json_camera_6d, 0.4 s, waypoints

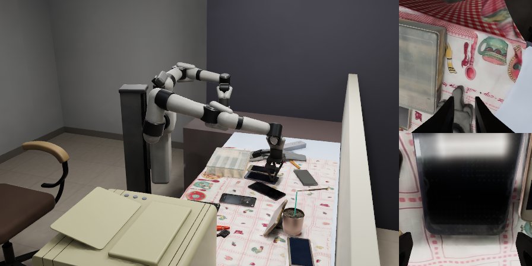R 353 194 1777, 1 94 34, 41 -32 85, 88. L 130 -55 2077, -2 99 13, 10 -13 99, 17. Base. Camera 829, 0 -94 -34
{"right": {"position": [0.353, 0.194, 1.777], "rotation": [-0.911, -0.133, 0.389, 0.411, -0.317, 0.855], "gripper": 0.088}, "left": {"position": [0.130, -0.055, 2.077], "rotation": [-0.994, -0.034, 0.100, 0.104, -0.131, 0.986], "gripper": 0.017}, "base": [0.000, 0.000, 0.000]}

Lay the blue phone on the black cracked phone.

{"right": {"position": [0.353, 0.202, 1.775], "rotation": [-0.905, -0.133, 0.405, 0.426, -0.302, 0.853], "gripper": 0.090}, "left": {"position": [0.130, -0.055, 2.077], "rotation": [-0.994, -0.034, 0.100, 0.104, -0.131, 0.986], "gripper": 0.018}, "base": [0.000, 0.000, 0.000]}
